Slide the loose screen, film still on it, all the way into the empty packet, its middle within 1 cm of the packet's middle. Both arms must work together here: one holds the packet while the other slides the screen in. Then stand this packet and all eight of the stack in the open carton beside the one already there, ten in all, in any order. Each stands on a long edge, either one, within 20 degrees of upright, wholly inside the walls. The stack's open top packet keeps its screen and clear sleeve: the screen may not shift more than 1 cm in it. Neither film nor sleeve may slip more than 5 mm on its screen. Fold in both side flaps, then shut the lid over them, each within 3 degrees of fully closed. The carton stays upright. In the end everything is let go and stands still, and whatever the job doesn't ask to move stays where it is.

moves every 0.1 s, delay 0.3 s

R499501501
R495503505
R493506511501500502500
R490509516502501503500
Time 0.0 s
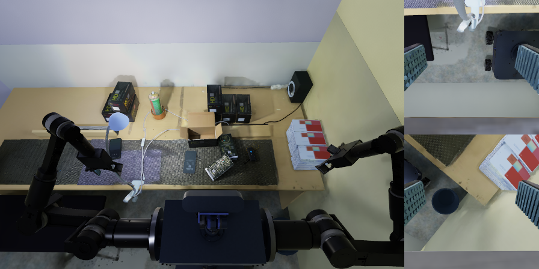C558 R628721346500596529576480563086 L393736338499600500600501497084

R487512521502502503500
R484515525502502504500
R482519529502501504500
R479522532502502505500
R476525534502502506500
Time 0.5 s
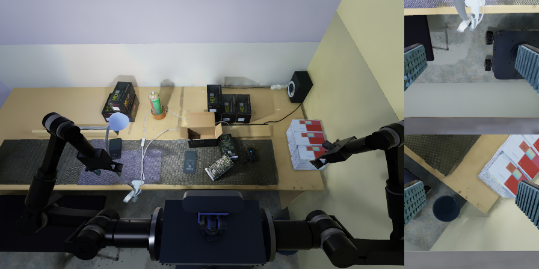C558 R624725356496594533579482559086 L393736338499600500600501497084

R474528535502502507500
R471531535503503508500
R468534535503503509500
R466537533502503509500
R464540532502504510500
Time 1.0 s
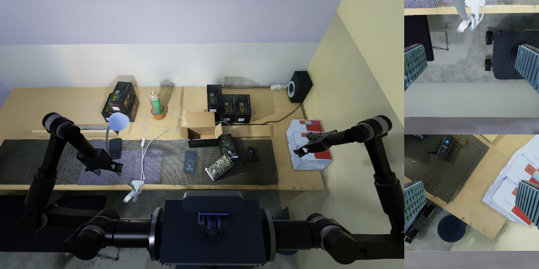C558 R613738375488591539584488553086 L393736338499600500600501497084

R462542529502504511500
R461543525502504512500
R459544521502504513500
R459544517501505514500
R458543513501505515500
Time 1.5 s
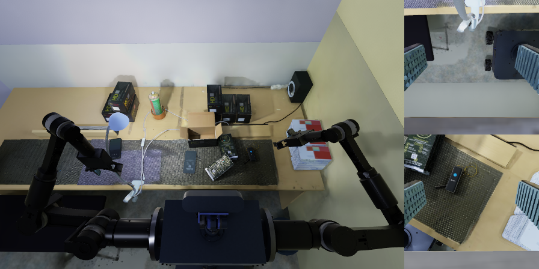C558 R598756392477586545588499547086 L393736338499600500600501497084

R458542508501505515500
R459541503500506516500
R461539499499506516500
R462536495499507517500
R464533492499508517500
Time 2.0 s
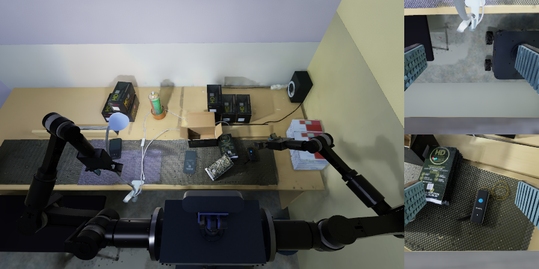C558 R576779402459575553590523537086 L393736338499600500600501497084

R468530488498508517500
R470526485498507516500
R474523484498508516500
R477520483498509516500
R481517482497509515500
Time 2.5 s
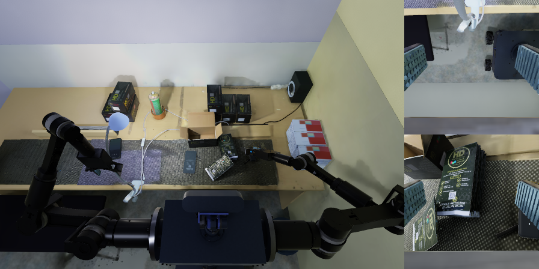C558 R559796400447561559584549524086 L393736338499600500600501497084

R484514481498508514500
R487511482498508513500
R490509482497508513500
R492507483497508512500
R494505484498507510500
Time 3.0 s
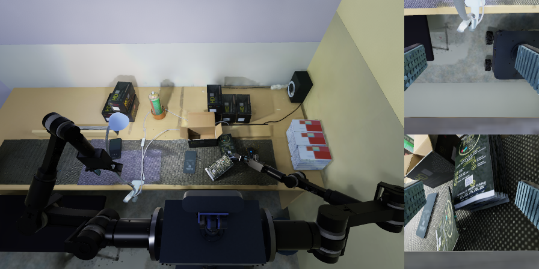C558 R550804392443547567571570512086 L393736338499600500600501497084

R496504487498506509500
R498503488498505507500
R499502490499504506500
R499501493499503505500
R498500495499502502500
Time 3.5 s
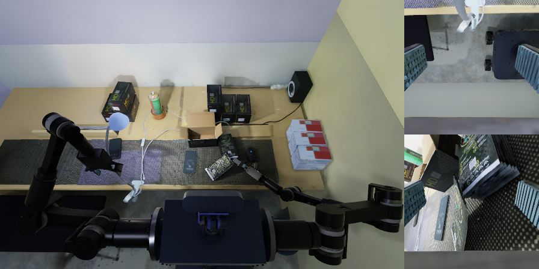C558 R548807385443539572559581502086 L393736338499600500600501497084

R499500498
hold
hold
hold
hold
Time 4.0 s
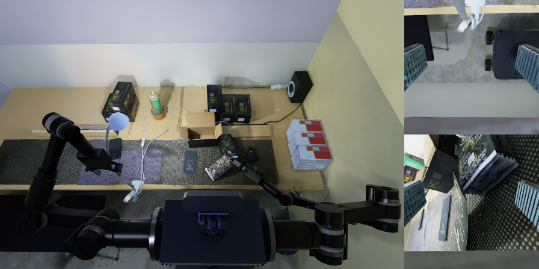C558 R547807383444538574556583500086 L393736338499600500600501497084

R501499498500500501460 L505503501501497501500
R501499498501500501460 L510506502501494503500
R501499498501500500460 L512507503501494503500
R501500498501501500469 L511506503501494503500
R501500498501501500489 L511506503501493503500
R501500497 L511507504502493503500
R502500498 L511508504502493502500
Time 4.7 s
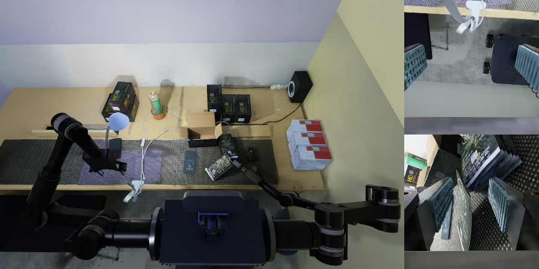C558 R547806382444536574554584501027 L397738339495600501600505507084

R502500498501500501500 L511507504501493502500
R501499498 L510507504501493502500
R501500498501500500500 L510508504501493502500
R502500498 L511508504501493502500
R502500498501501500500 L510508504501493501500
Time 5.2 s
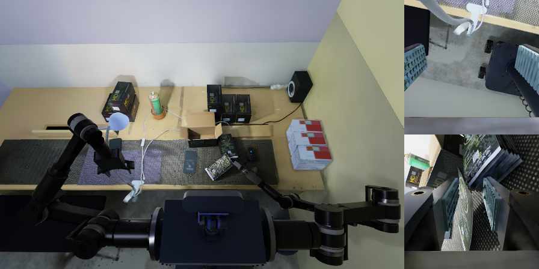C558 R547806381443534575553585502026 L403742341491600503597509521084

R501499498 L510508505502492501500
R501500498501500500500 L510508505502492501500
R502500498 L510509505501492501500
R501499498501500500500 L510509505501492501500
R501500498501501501500 L510509505501492501500
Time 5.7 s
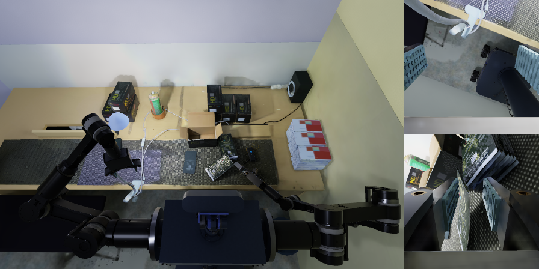C558 R548806380444533576554584503026 L408746343488599504593510536084

R501500498 L510508505502492501500
R501500498501500500500 L510508505502492501500
R501499498 L510509505501492501500
L506506503501495500500
R501500499501501501500 L506506504501495500500
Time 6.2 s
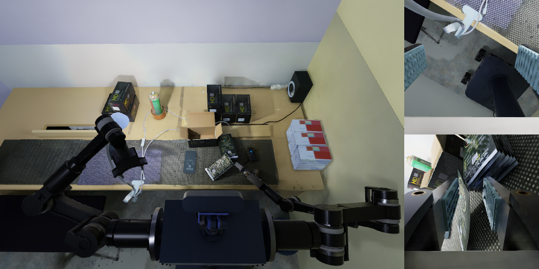C558 R548806379444531577554584504026 L413751346485599505585510551084

R502500498 L508508505501492500500
R501501497 L510509505501492500500
R501500498501500500500 L509509506502492500500
L505505503501496501500
R500500499 L506505503501495501500
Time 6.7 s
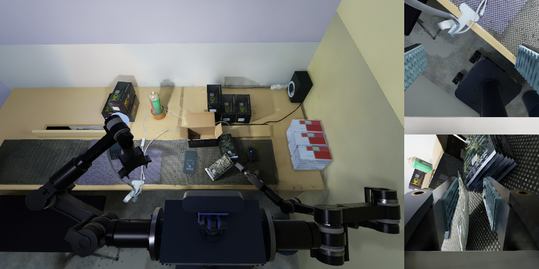C558 R549806378445530578553584505026 L418755348485599505578509562084

R501500498 L508508505502492500500
R501500498501501501500 L509509506502492500500
R501500498 L509509505502492500500
R500500498 L510509505502491500500
R500500498501500501500 L510509506501491500500
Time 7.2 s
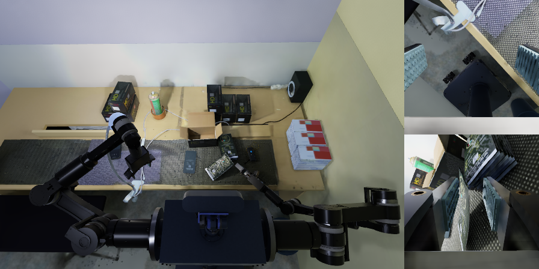C558 R550806378445529578553585506026 L421758350483598506570508571084

R501500498 L509509506501491500500
R501500498 L509509505502492500500
R501499498501500500500 L509509505502492500500
R500499498502501501500 L509509506502491499500
R500500498 L509509506502491499500
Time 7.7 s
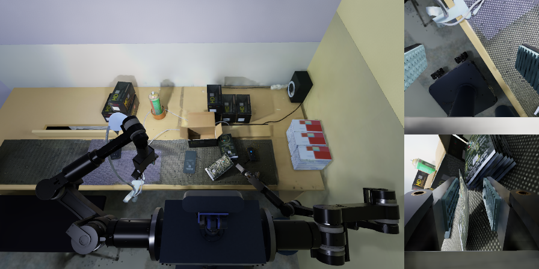C558 R550806377445527579552585507026 L426763353482598506556505583084

R500501498 L509509506502492500500
R501500498 L509509505502492500500
R501500498501500501500 L509509505502491500500
R501500498 L509509506502491499500
R501500498 L509509506502492499500
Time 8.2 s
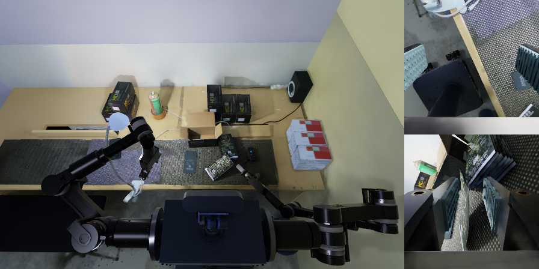C558 R550806376445526580551585508026 L431768356482598507540501592084

R500499498501501500500 L508509505502492500500
R500500498502501501500 L509509505502492500500
R501500497 L509509506502491499500
R501500498 L508509505502492499500
R500500498 L508509505502492500500
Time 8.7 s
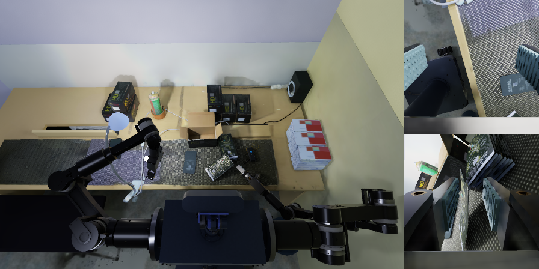C558 R551805375446523581551586509026 L435773359482598508524497597084

R500500498501500501500 L509509506502491500500
R500500498 L510509506502491499500
R500501498501500501500 L509508505501492499500
L508509505501492499500
R500501498501501501500 L508509506502491499500
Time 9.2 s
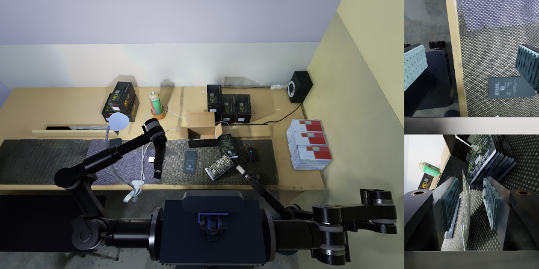C558 R551806374446522581550586510026 L440777362482598509507493599084

R499500498 L509509506502491499500
R499500498501500501500 L508508505502492499500
R500500499 L508508505502492499500
R499501498501500501500 L509509506502491499500
R499501498501501501500 L509510506502490499500
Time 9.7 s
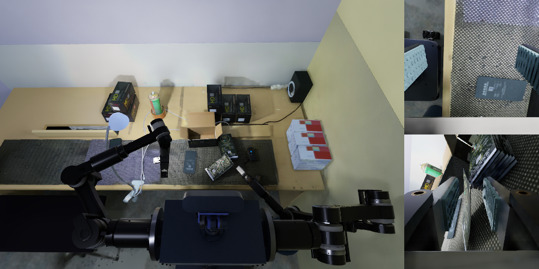C558 R551806373446519582548587511026 L444782365482598509490489599084

R499500498 L507508505501492499500
R499500498501500501500 L508508505501492499500
R499501498502500502500 L509509506501490499500
R499501498 L509509506501490499500
R499500498 L507508505501493499500
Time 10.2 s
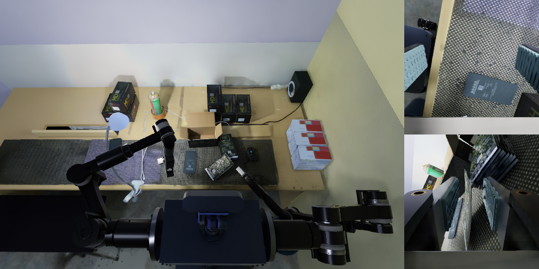C558 R550806373446518582547587512026 L448786368482598509475487596084

R499500498501501501500 L507508505501492499500
L508509506501490498500
R499501498 L509509506501490498500
R500500498501500501500 L507507504501493499500
R499500498 L507507505501493499500
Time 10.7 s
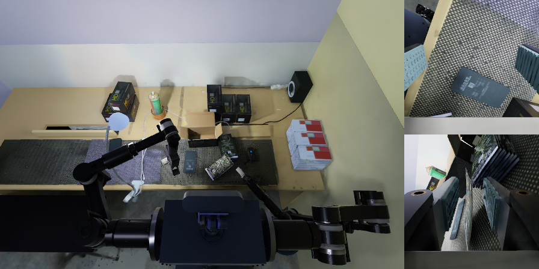C558 R550806372446515583545588514026 L452790371483598508458486590084

R499501498501500501500 L508508506501490498500
R499501498 L509510506501489498500
R499500498501500501500 L506507505501492498500
R499500498 L506507505500493498500
R499501498501501501500 L507508506500490498500
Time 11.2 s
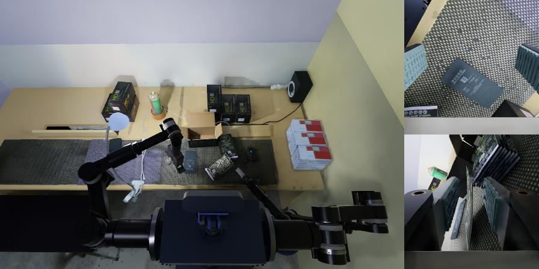C558 R550807371446513583545588515026 L456795374485599507442486581084

R499501498 L509509506500489498500
R499501499501500501500 L506507504500493499500
R500500499 L506507504500493498500
R500501498501500501500 L508508506500490498500
R499501498501501502500 L509509507500489498500
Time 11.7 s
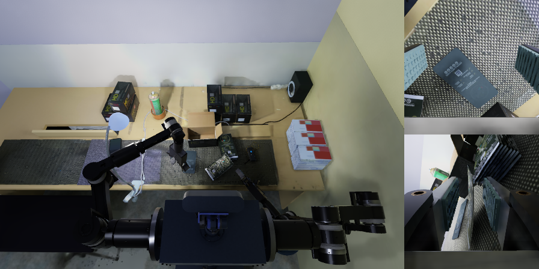C558 R549807370447511584543589516026 L460799377487599505429487569084

R499501499 L506506504500493498500
R499501498 L506506504500493498500
R499501498501500501500 L508509506500490498500
R499501498 L509510507500489498500
L506506504500493498500
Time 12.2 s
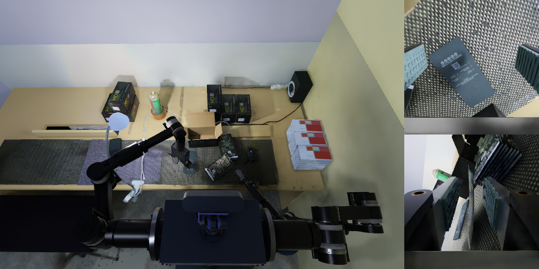C558 R549808370447509584542589517026 L463802380490599504419490557084

R499500499501500501500 L505506504500493498500
R499500499 L506507506500491498500
R499501498501500501500 L507508506500491498500
R499501498 L507507505500492499500
R499501498501501501500 L506506504500493499500
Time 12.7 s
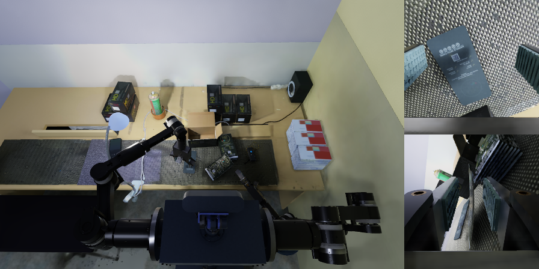C558 R548808369447506585540590519026 L467807383494600502409493541084

L505505504500494498500
L504505503500494498500
R499500499501500501500 L504505503500494499500
L504504503500495499500
R499501498 L504504503500496499500
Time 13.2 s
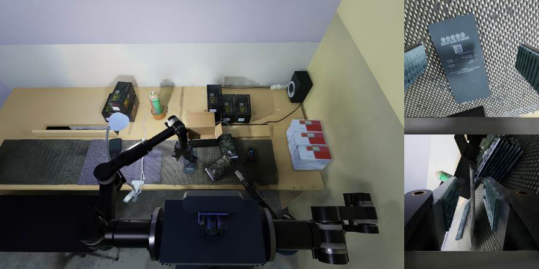C558 R548808369448505585539590519026 L470810385496600501404496528084

L503503502500496499500
L503503502500496500500
L502503502499497500500
L502502501499497499500
R499500499501500501500 L502502502500497499500
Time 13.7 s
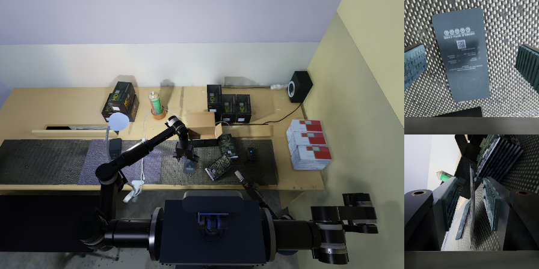C558 R548809368448504585539590520026 L471812386497600501402497520084

L502502501
L502502501500498500500
L502502501500497499500
R500501500 L502502501
L501501502500498500500
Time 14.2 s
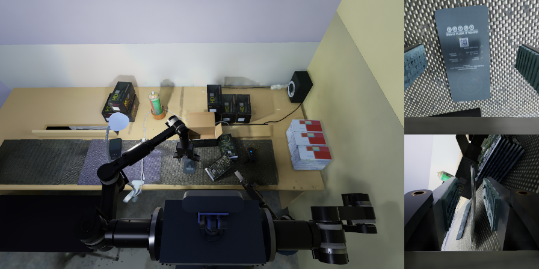C558 R548809368448503585538590521026 L473813387498600500401498516084

L501501501
L502502501500498499500
R500500499 L502502501
R500500499500500501500 L501502501500498500500
L501502501500497500500
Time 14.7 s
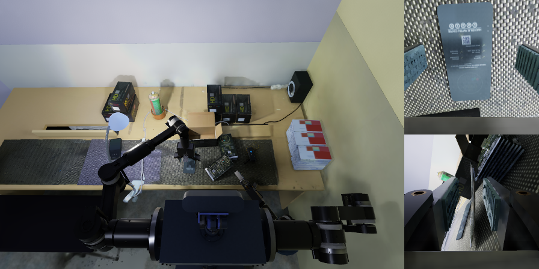C558 R548809368448503585538590521026 L474814388499600500401499512084

R500501500 L502501501
L502501502500498499500
hold
hold
hold
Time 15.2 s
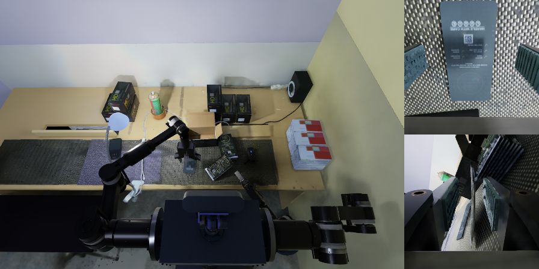C558 R548809368448502585538590521026 L474814388500600500400500508084

hold
R496501505 L500505503
R493501510 L500509505
R494500509 L501508504
R494501509 L501508505
R493502510 L501509506
R494501509 L501508504
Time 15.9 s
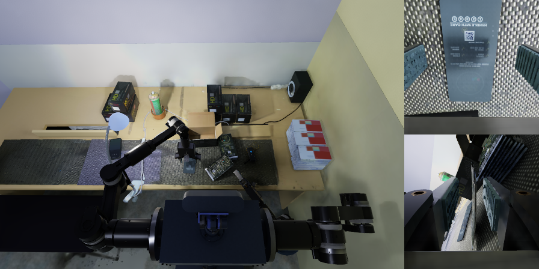C558 R546809370448502585537591521026 L474817390500600500400500507084

R495500508 L501508504
R495501508 L501509505
R495501507 L501508505
R496500507 L501507504
R496500507 L500507504
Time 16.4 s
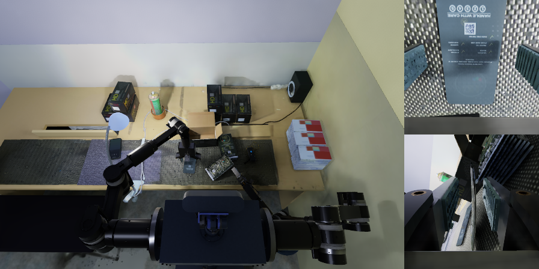C558 R543810375448502585537591521026 L475822393501600500400501507084

R496500507 L500507503
R497500505 L501505502
R497500504 L501503501
R497501504 L500503501
R497501504 L500503501
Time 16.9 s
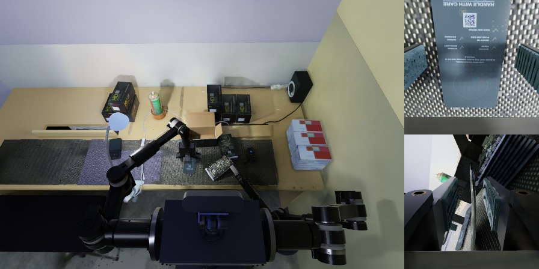C558 R541810378448502585537591521026 L475825394501600500400501507084

R498500504 L500503500
R498500504 L500502500
R498500504 L500502500
R499500503
R499500502 L500501500
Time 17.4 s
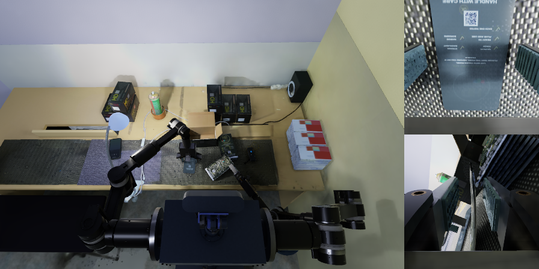C558 R540810380448502585537591521026 L475826395501600500400501507084

R499500502 L500502500
R499500503
R499500503 L500501500
R498500502 L500501500
R498500502 L500501500
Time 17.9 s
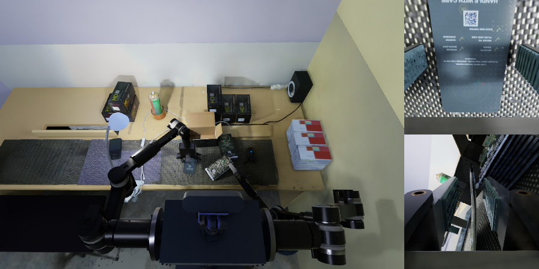C558 R539810381448502585537591521026 L475827395501600500400501507084

R499501502 L500501500
R499501502 L500502501
R499500502
R499500503 L500501500
R499500503 L500501500
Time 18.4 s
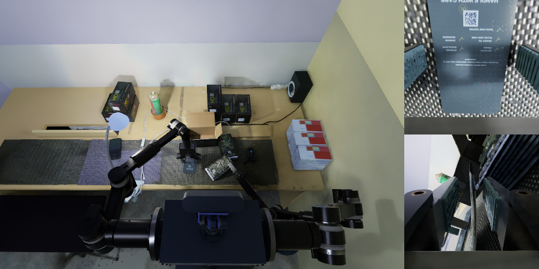C558 R538810382448502585537591521026 L475828395501600500400501507084

R498500502 L500502500
hold
hold
hold
hold
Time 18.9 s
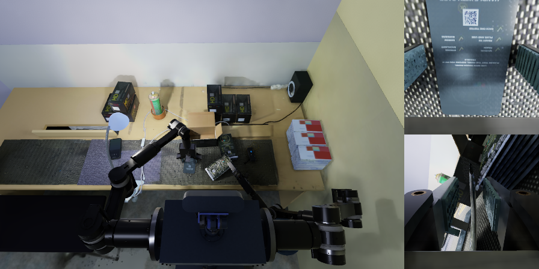C558 R538810383448502585537591521026 L475828395501600500400501507084

hold
L500500500500499501495
L500500500500499500495
L500500500500500500495
L499500500500500500495
L500500499500500500495
L500500500500500500495
L500500500500500500495
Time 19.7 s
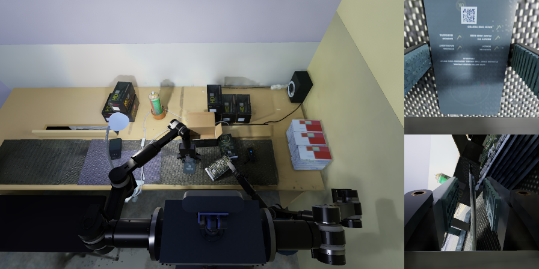C558 R538810383448502585537591521026 L475828395500600500400500506078

L500500500500500500495
L500500500500500500495
L500500500500500500495
L500500500500500500507
hold
